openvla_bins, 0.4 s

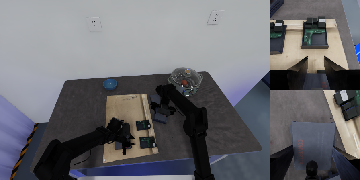R 187 169 906, -3 73 68, -94 -26 24, 74. L -11 315 780, 70 44 56, 7 74 -67, 31. Camera 837, -1 -67 -74

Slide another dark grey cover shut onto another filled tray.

128 117 115 129 131 127 93 128 128 128 128 128 128 84
